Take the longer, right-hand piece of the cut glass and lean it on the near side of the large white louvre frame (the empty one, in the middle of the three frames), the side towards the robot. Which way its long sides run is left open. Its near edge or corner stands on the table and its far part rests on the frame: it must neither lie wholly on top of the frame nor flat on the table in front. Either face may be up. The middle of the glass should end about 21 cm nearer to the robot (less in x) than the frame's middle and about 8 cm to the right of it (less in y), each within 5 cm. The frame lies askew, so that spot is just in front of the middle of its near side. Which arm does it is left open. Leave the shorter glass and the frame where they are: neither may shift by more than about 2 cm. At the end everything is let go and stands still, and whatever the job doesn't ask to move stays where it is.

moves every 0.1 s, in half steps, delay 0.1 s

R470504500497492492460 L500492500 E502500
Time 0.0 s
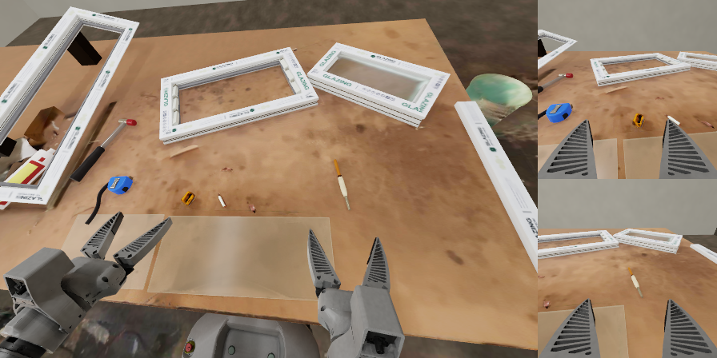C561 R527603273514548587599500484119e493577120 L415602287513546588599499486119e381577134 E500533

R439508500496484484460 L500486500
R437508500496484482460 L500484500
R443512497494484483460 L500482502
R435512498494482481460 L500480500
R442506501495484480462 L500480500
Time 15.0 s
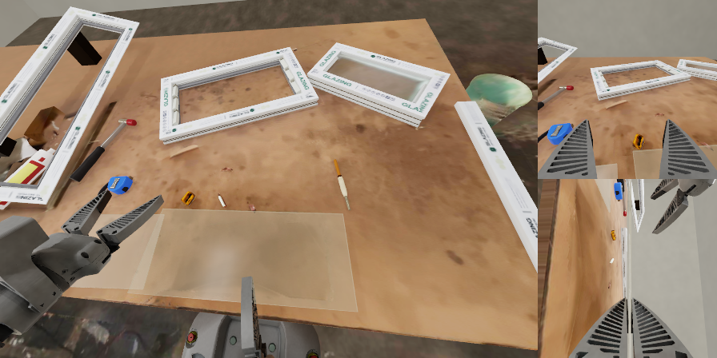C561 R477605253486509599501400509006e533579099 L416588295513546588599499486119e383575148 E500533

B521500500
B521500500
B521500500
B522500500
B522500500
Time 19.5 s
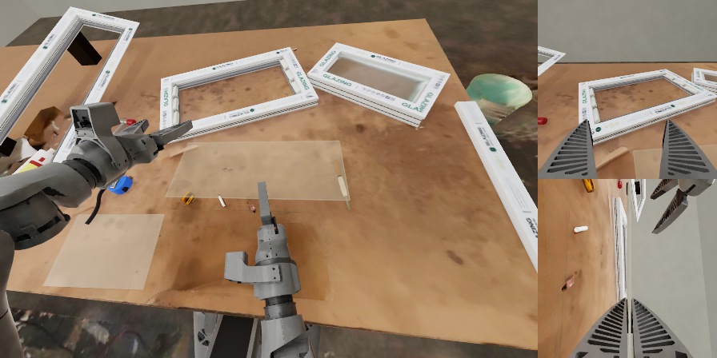C561 R484605307486509599501400509006e540579152 L423588348513546588599499486119e390575201 E500533

B522500500
B517500500
B512500500
B507500500
hold
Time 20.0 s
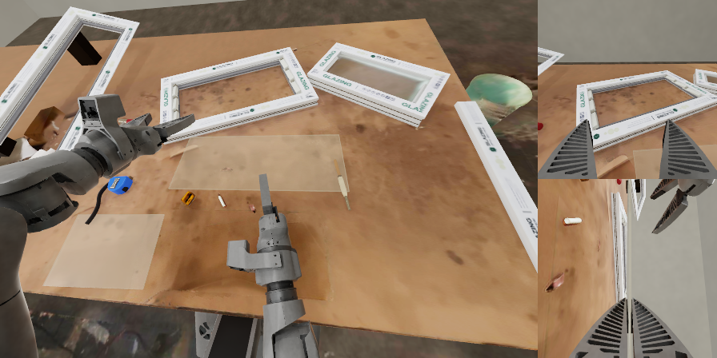C561 R485605312486509599501400509006e541579157 L424588354513546588599499486119e391575206 E500533

hold
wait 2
R492502529500492500495
R485504558498484500495
R488500578500482498495
R495492553502490498495
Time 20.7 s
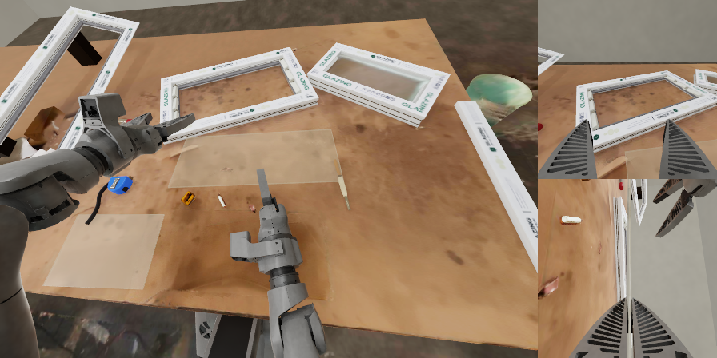C561 R483607318479510597500401511006e541578162 L424588354513546588599499486119e391575207 E500533

R492494551500490500495
R484500563498484500495
R484500577498482500495
R488492552500488500495
R486492552500488502495
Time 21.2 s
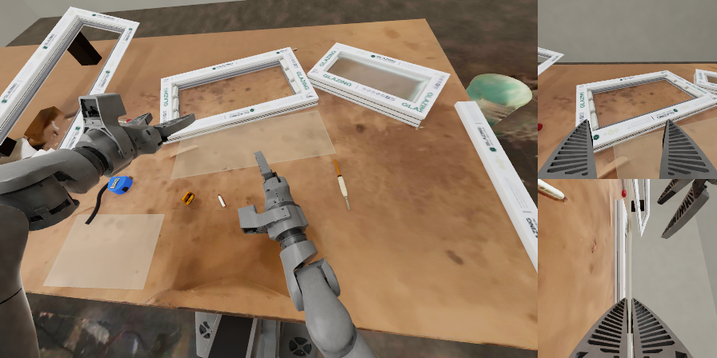C561 R481608333468512594498401512006e540575176 L424588354513546588599499486119e391575207 E500533

R482500563500484502495
R483498573498484500495
R488488552500490500495
R489492542500494502495
R489504538
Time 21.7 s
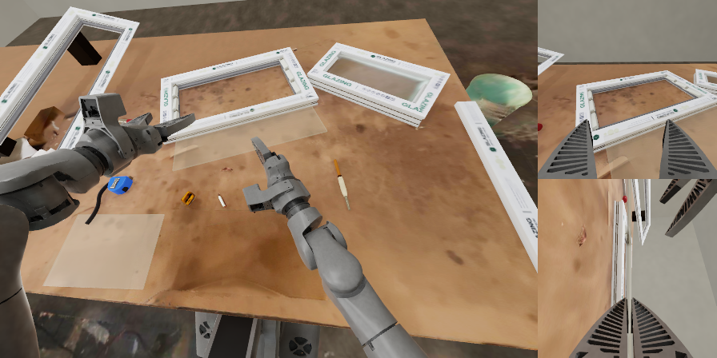C561 R478608345459512590496401512006e535571189 L424588354513546588599499486119e391575207 E500533

R489504538498498502495
R490498532
R491498525498498502495
R493498521
R494496515
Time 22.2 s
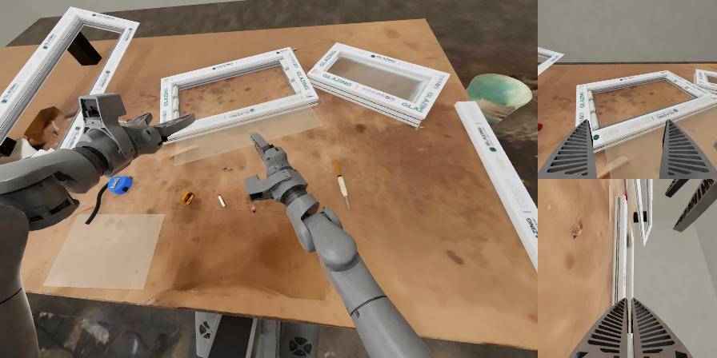C561 R476611352457514589496401513006e528568197 L424588354513546588599499486119e391575207 E500533

R495500511
R497506508
R497506508
R497508508
R499508506
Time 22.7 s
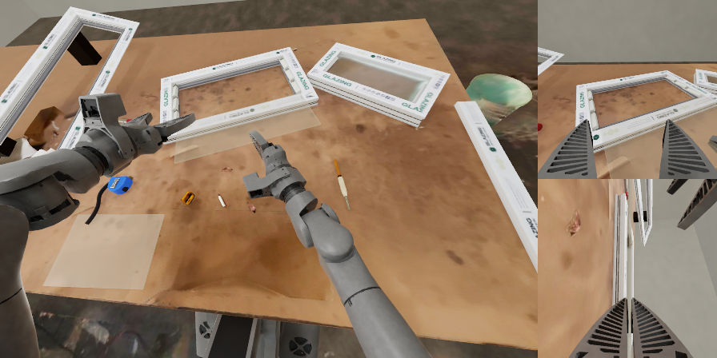C561 R475612354457513589497401513006e524567200 L424588354513546588599499486119e391575207 E500533

R499504504
hold
hold
hold
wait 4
R500508498483500496540
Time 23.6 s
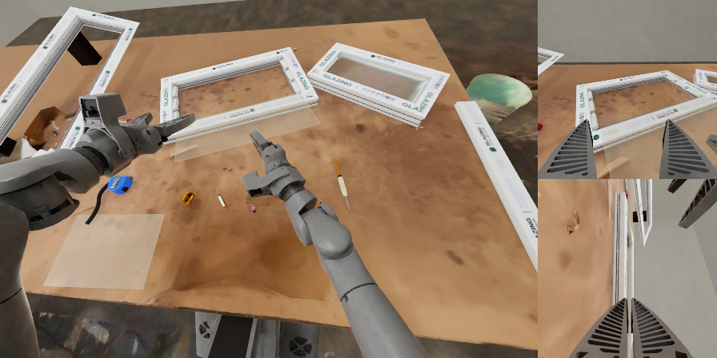C561 R475612355457513589497401513006e523566202 L424588354513546588599499486119e391575207 E500533

R500514498469500492540
R506504501466500490540
R508502503466500490531
R507496507467502492522
R505496507467502492510
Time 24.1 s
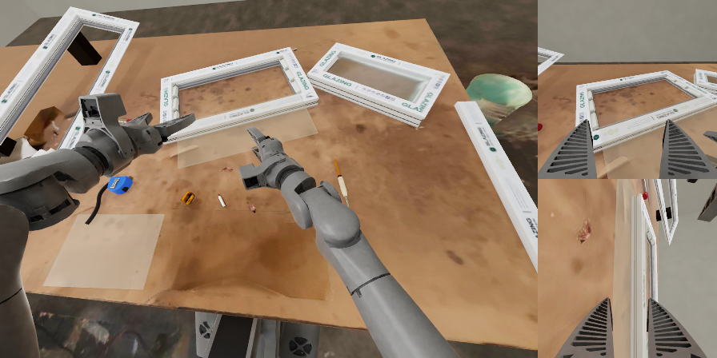C561 R474617354458540581490409540064e529563203 L424588354513546588599499486119e391575207 E500533

R506500501475500491500
R507500493481500494500
R510500487490502497500
R510500481
R511500478
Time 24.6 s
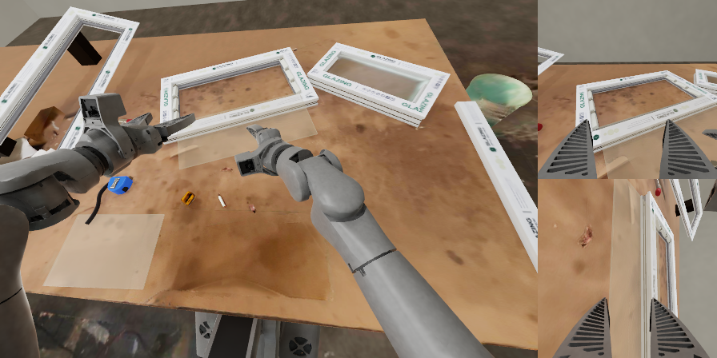C561 R475617352460556573486418555070e530559207 L424588354513546588599499486119e391575207 E500533

R511504476
R514498468
R517490460
R521472443502502500500
R524454432
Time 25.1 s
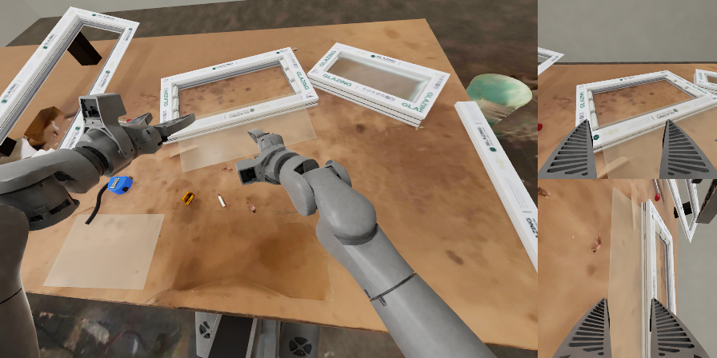C561 R476614345460555573486417555070e538561201 L424588354513546588599499486119e391575207 E500533

R527442424504500501500
R528434422506500501500
R522466449
R511498478
R507508495
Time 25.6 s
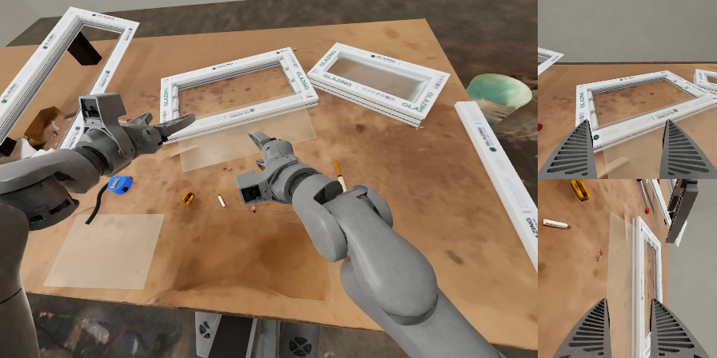C561 R480600331459552575487415551070e551561188 L424588354513546588599499486119e391575207 E500533

R504506498
R504506498
R504506498
R504506498
R504504498
R504502498
hold
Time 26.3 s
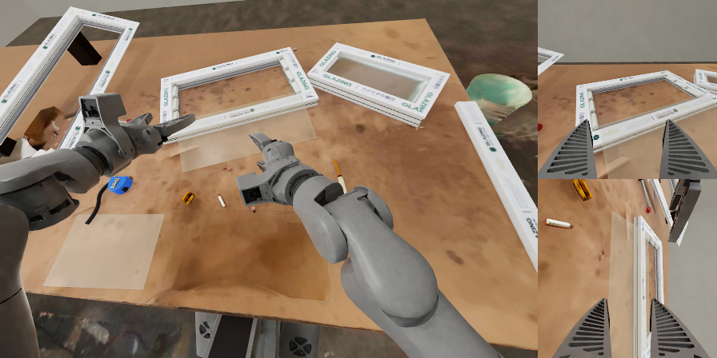C561 R481601330460552575487415552070e551561188 L424588354513546588599499486119e391575207 E500533

hold
hold
hold
hold
hold
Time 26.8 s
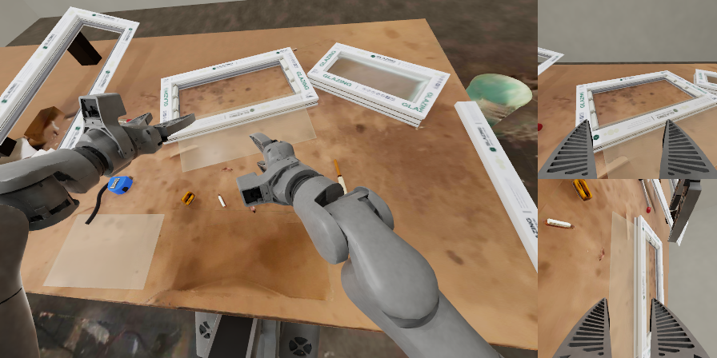C561 R481601330460552575487415552070e552561188 L424588354513546588599499486119e391575207 E500533

hold
hold
hold
hold
hold
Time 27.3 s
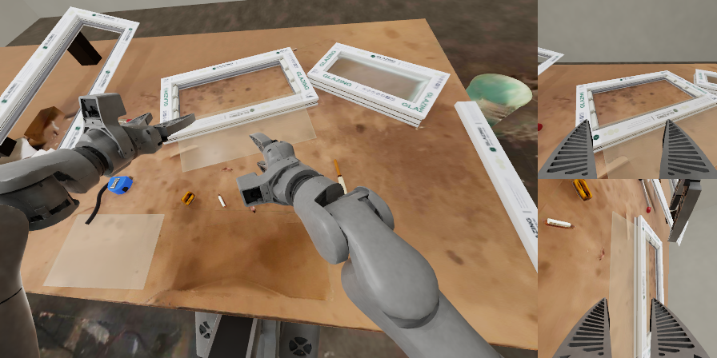C561 R481601330460552575487415552070e552561188 L424588354513546588599499486119e391575207 E500533

hold
hold
hold
hold
hold
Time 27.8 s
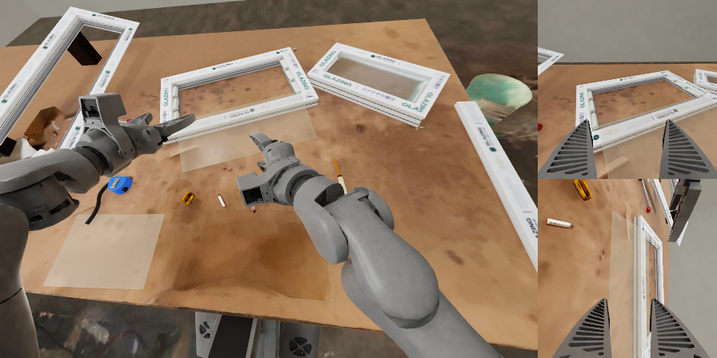C561 R481601330460552575487415552070e552561188 L424588354513546588599499486119e391575207 E500533

done
